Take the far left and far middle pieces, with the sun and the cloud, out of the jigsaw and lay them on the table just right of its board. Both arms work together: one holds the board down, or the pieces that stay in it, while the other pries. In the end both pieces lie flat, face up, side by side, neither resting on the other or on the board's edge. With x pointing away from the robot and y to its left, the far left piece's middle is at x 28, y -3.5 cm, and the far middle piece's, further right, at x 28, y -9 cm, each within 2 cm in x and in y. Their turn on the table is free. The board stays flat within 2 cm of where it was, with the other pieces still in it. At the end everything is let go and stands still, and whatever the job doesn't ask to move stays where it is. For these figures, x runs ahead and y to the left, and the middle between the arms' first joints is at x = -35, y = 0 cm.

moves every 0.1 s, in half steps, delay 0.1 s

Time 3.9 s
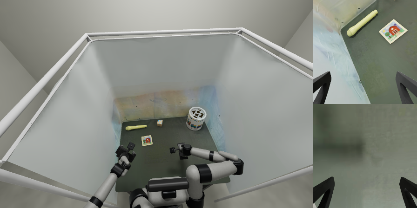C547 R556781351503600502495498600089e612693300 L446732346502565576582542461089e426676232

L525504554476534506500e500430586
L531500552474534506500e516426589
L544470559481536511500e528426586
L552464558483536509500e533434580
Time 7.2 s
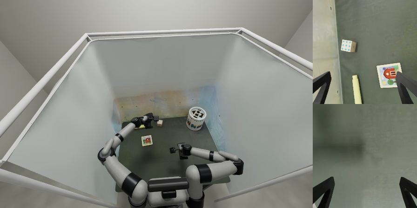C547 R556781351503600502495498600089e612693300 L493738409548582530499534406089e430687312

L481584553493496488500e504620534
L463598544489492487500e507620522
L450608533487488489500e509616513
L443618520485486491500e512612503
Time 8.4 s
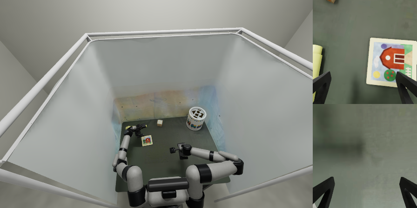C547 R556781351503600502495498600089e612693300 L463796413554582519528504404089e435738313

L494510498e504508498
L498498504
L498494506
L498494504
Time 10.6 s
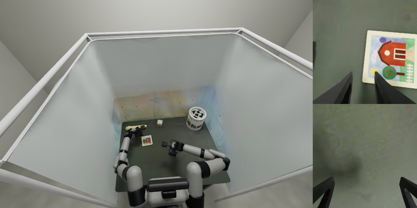C547 R531785362481596520526486596089e605718312 L463800412554582520528505404030e437741312

R435526516505518518500e465566516 L496516498
R440514524509516517500 L498514498502498500500
R437518518507516518500 L498514498
R433524518505520518500 L498516496
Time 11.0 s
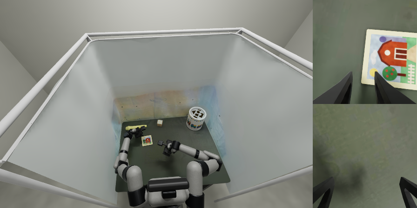C547 R520788367473592528539483591089e598732314 L463802412554581520529505404030e437742312

R441524514503518516500e458564499 L496512498
R437524514503516518500e456558495 L496512498
R436520526509518519500 L496514498
R440520524509516519500 L498516496500500502500
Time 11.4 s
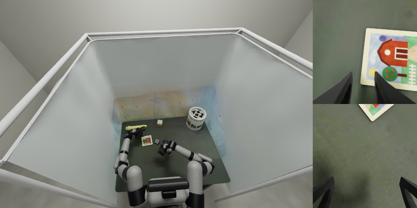C547 R509792373467587537553485583089e589746312 L463804412554581521528506404030e437743312

R439522518507516518500 L498514498
R440522528509520519500e432572469 L498516496
R444522524507518516500e430568465 L500514496
R439526518505516518500 L500516496502500500500
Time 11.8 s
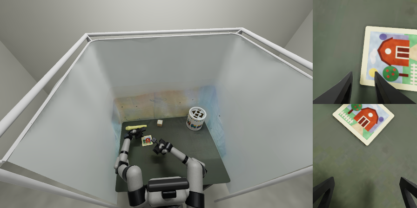C547 R498796378463580547564486575089e578757309 L463805411554582521528506404030e437743311

R436528526507518520500 L500518496
R446522529507518516500 L498518494
R450524531507518516500e428540465 L496516496
R452524535509518519500e422540461 L498514498
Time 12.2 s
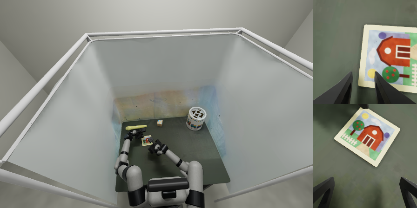C547 R488801385461573556575489566089e566765304 L463807411554581522527507404030e438744311

R449530521505516518500 L498512498
R466518506501508510500 L498510498
R477512513503508508500 L496510498
R483512521505510508500e456514475 L496510498
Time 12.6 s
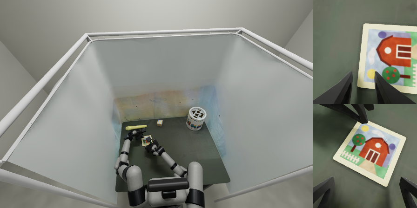C547 R481805388458567561580495560089e555770299 L463808411554581522527507404030e438744311

R483518517503508508500e448516471 L498510498
R478518507501506508500 L498510498
R482512507502504506500 L498508498
R489508509502504504500 L496508498
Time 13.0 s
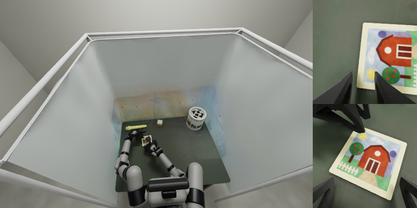C547 R477808391459564564583498556089e548772295 L464809411554581522527507404030e438745311

R495506510502504504500e471506482 L496508498
R494508506502504502500e467506478 L496508498
R488508501500504506500 L498506498
R488504505502504504500 L498504500
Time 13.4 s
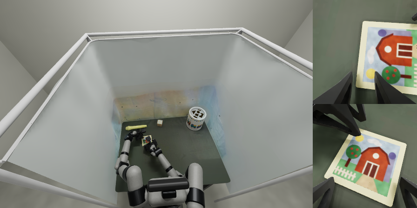C547 R477810393459563567585499553089e545772294 L463810410554581522528507404030e438745311

R494504506
R498504502
Re489502489
Re489502489
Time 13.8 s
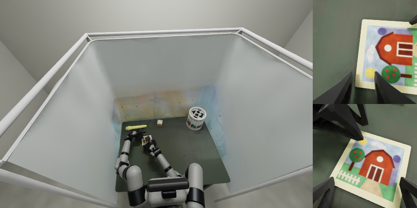C547 R476810394460562568586498552089e543772293 L463810410554582522528507404030e438745311

hold
hold
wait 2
R496502504 L498506498
R492504505 L498510498
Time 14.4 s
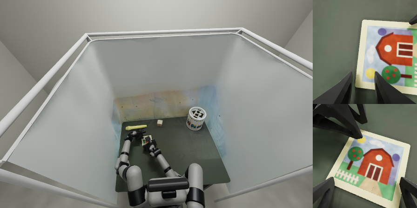C547 R476810394460562567586499552089e542772293 L463810410554581522528507404030e439745311

R496510504 L498512498
R502516502 L500512498
R504514498 L502510498
R502510496e497502492 L500508498e502502500
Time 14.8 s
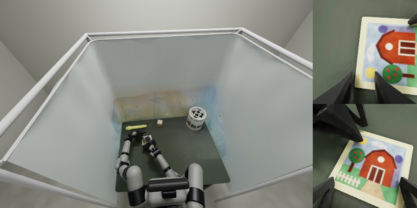C547 R475812394460562567586499552089e541772293 L463812410554582522528507404030e439745312

R500508496e495504488 L500508498
R501514492 L500510496
R503512492e504502494 L500508496e500504498
R503512490 L501512492
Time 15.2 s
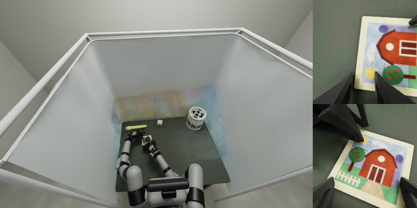C547 R475812394460561568586499552089e540772292 L463813410554581522528508404030e440745312

R500510494 L501514488
R502510494 L501514484
R502508496 L501514482494500500500
R502508496 L501516480488500499500
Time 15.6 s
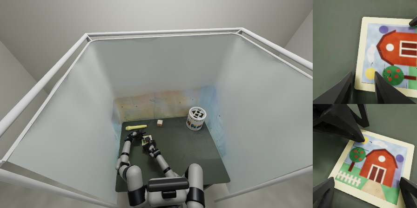C547 R475812394459561568586499552089e540772292 L463813410554581523528509404030e440745312

R502508494 L501514480480500497500
R500508494 L501512480476500496500
R502508496 L503510482478498497500
R502508496 L503510484482500497500
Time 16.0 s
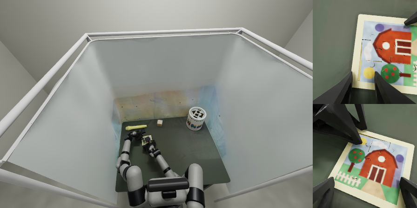C547 R475812394459561568586499552089e540772292 L463813409555582515528498404030e441744314

R502508496 L501510486488500497500
R500508496 L501512488492500499500
R500506496 L501512488
R500506498 L501512488
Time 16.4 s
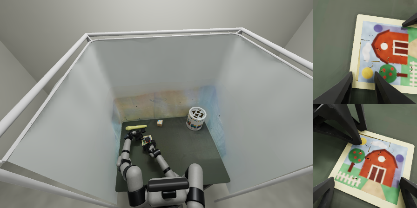C547 R475812394459561568586499552089e540772292 L463813408556582512529495404030e442742315

R500504498 L501510488
R500504498 L501510488
R500504498 L501510490
R500504498 L503510492
R500504498 L503510492
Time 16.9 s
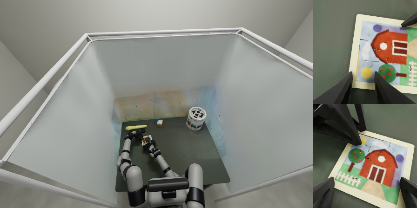C547 R475812394459561568586499552089e540772292 L463813408556582511529494404030e442742315

R500504498 L501510492
R500504498 L501510492
R500504498 L501508492
R500504498 L501508492
R500504498 L503508492
R500504498 L504508494
R500504498 L504508494
R500504496 L501508492
R500504498 L501508492
R500504498 L502508494
R500504498 L504508494
R500504498 L501508492
R500504498 L501506492
R500504498 L503504492496502500500
R500504498 L505504492
R500504498 L505504490
R500504496 L503506490
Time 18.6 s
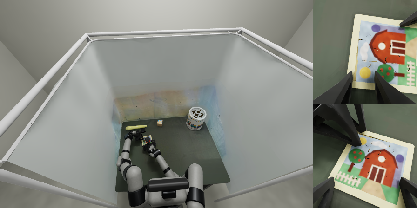C547 R475812394459561568586499552089e540772292 L463813407556582510528493404030e442742315

R500504498 L505506490
R500504498 L503506492
R500504498 L503506492
R500504498 L503508492
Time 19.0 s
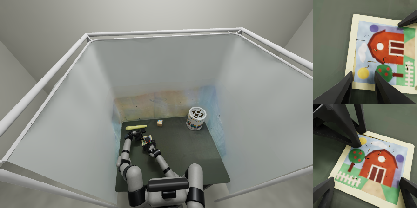C547 R475812394459561568586499552089e540772292 L464813407556582510528493404030e441743315

R500504496 L503508492
R500504498 L502504494
L500504494
R500504498 L500504494510500501500
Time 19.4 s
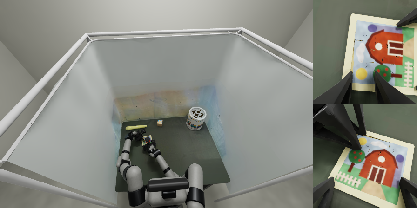C547 R475812394459561568586499552089e540772292 L464813406556582510528492404030e440744313

R500504498 L500502494518500503500
R500504498 L501502492520500503500
R500504498 L501502492520500503500
R500504498 L501502490522502503500
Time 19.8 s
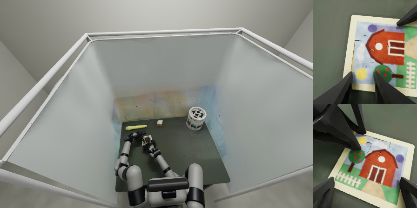C547 R475812394459561568586499552089e540772292 L464813406554582521529506404030e437747307

R500504498 L501502490522502503500
R500504498 L501504490522502503500
L501504490522502503500
R500504498 L501504490520500503500
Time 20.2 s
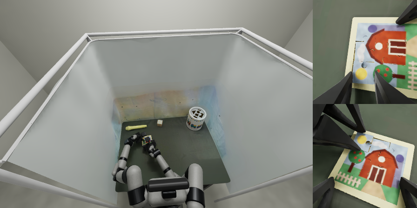C547 R475812394459561568586499552089e540772292 L464812406551578535528523407030e434750301

L501504492512500501500
R500504498 L501506492
R500504498 L501506492
L501506492
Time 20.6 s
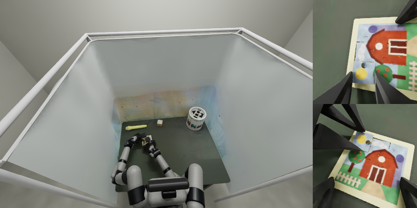C547 R475812394459561568586499552089e540772292 L464812406551577539528528408030e433752298

R500504498 L501506492
R500504498 L501506492
R500504498 L501506492
L501506492
L501506492
R500504498 L501506492
L501506492
L501506492
L501506492
R500504498 L501506492
L500508494
R500504498 L500508494498502500492
L498510494498502500492
R500504498 L500510494498502500493
L500510494498502500494
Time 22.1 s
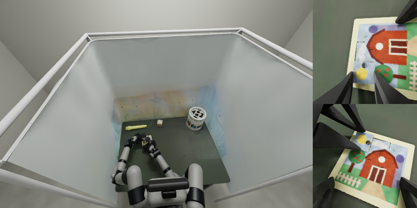C547 R475812394459561568586499552089e540772292 L464812406551576539527529408028e433752298

L498510494498500502494
L498510494498500502504
L498510494
L498510494
L500510494
R500504498 L500510494
R500504498 L498510494
L498510494
L498510494
L498510494
L498510494
R500504498 L498504498
R500504498 L498498502
L498490504
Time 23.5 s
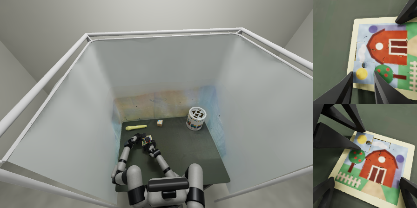C547 R475812394459561568586499552089e540772292 L464812406551577539527528408028e433751299

L497482508
R500504498 L497468508
R502504498 L499456510
R504504498 L499460510
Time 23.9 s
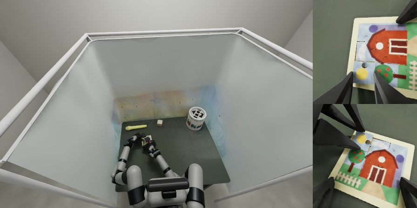C547 R474812393459561568585499552089e540772292 L463810405550578537527526407028e432751299

R504504500 L501470512
R504504500 L503472516506500498500
R504504500 L503470516506500498500
R504504500 L505470516506502498500
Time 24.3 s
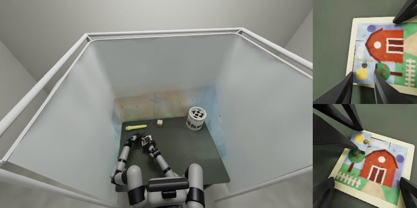C547 R474812393459561568585499552089e540772292 L463811405550579536527525407028e431750298

R504502500 L503470518508502499500
R504504500 L501476514506500498500
R502502500 L501482510
L497490508
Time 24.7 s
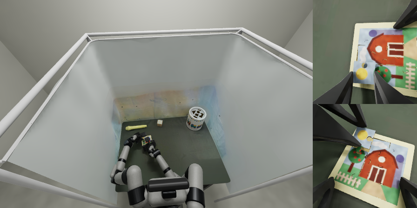C547 R474812393459561568585500552089e540772292 L464808406551578537526526407028e431750299

L494496506
L496498504
hold
hold
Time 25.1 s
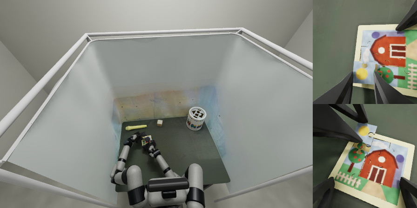C547 R474812393459561568585500552089e540772292 L464807406551577538527527408028e432750299

hold
R502498504 L500496500
R501492508 L500494500
R501486512 L523488516
R501480514 L548480533
R501480514 L548482527
R499468514 L549494519498496498500
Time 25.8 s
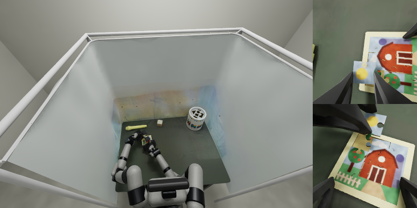C547 R475812394460562567585500552089e540772292 L470802412552576539528528408028e434750302

R497456516e486498499 L543506517492486499500
R495442516506500504500e486498497 L559508518492480497500
R491434513506500506500 L565500518492480493500
R515434509508498507500 L549500515492480495500
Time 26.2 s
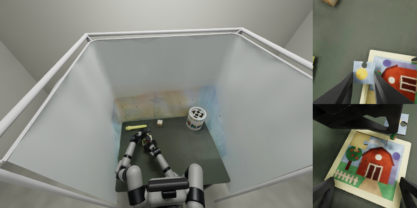C547 R478810394462565566586499551089e540772291 L477804415547578541541522412028e440751306

R540440505508498505500 L545500515494482496500
R550454501508498503500 L539502511496486498500
R554470498506498504500 L540504509496486498500
R556470498506498504500 L538508508494482498500
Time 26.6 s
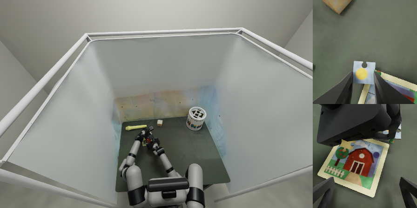C547 R488804393460563567586499552089e546774289 L483804418544578545553518417028e446753309

R554470504506500504500 L538508508494484498500
R552470503506498504500 L540508507492486497500
R554470502506498504500 L540508509492484497500
R552472501506498504500 L537506510494484498500
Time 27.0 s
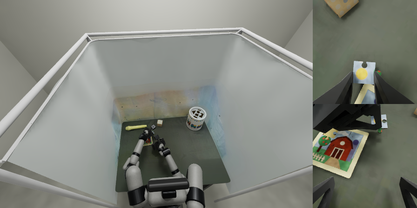C547 R502803393462563567586499551089e555775285 L489805420540579546563513424028e453754312

R548474501506496504500 L539506511496484496500
R554474502506496504500 L537508510494482496500
R552472503506498504500 L534508508494484498500
R548472503506498504500 L534508508494484498500
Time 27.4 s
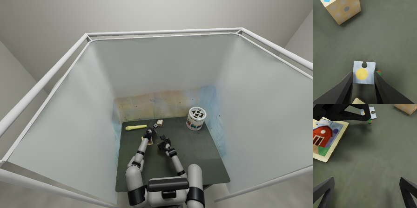C547 R517803392462563567586499550089e563776281 L496806422536580548572509431028e461754315

R550474501506496504500 L533508510494482498500
R552474503506498504500 L534508508494484496500
R546474503506496504500 L536510508494484496500
R538472504508496505500 L530510508494484498500
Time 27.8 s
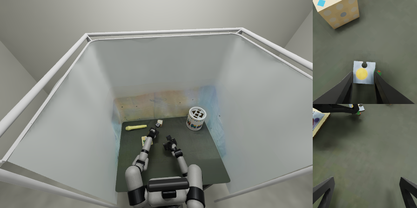C547 R529804391461564566586500551089e570775278 L502808424532581550580505441028e469753318

R536472506508496503500 L530512504494488498500
R520472505508496505500 L526504506496490498500
R499472508508496505500 L520510507498490498500
R486472507508496505500e510496505 L520516505498492500500
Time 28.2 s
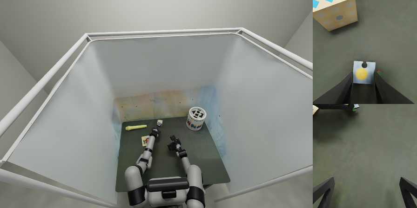C547 R538804390462564566586499550089e574774276 L506811425529582550586501449028e477751320

R479472509508496507500e510496507 L522516503498494500500
R483470511508496505500 L520510505
R483470511508496503500 L516504507500498498500
R481470513508498503500 L512504505500496500500
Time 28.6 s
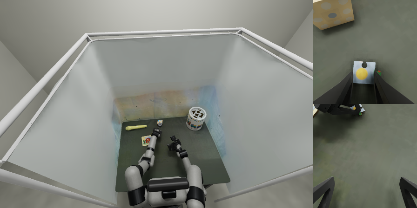C547 R537804390461564566586500551089e575774276 L508813426528582549587499451028e480749322

R485474511508498503500 L510504503
R493486508 L510504501
R498492504 L504506502
R500496502 L500512502
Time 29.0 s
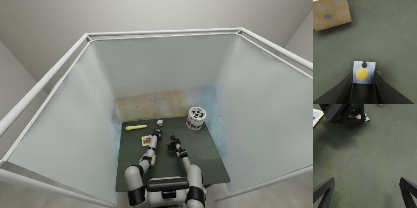C547 R536801391460562567585499552089e575774276 L509814426527582550588500452028e482748322

L502510500
L502506496
L502506494
L502506494
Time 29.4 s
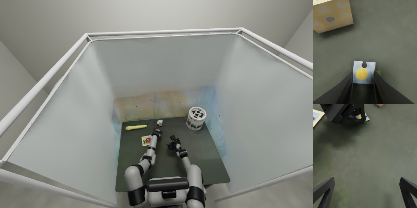C547 R536801391460562567585499552089e575774276 L509814427527582551588500452028e482747323

L502508494
L502508494
L500506496
L500506496
L500506496
L500506496
L502504496
L502504496
L502504496
L502504496
L502504498
L500504496
L500504496
L502504496
hold
L500504498
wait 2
L500504498498500498514
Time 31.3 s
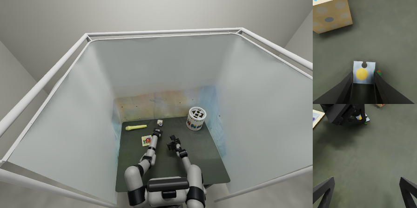C547 R536801391460562567585499552089e575774276 L510814427527582551588501452028e482747323

L500502498498500498508
hold
hold
hold
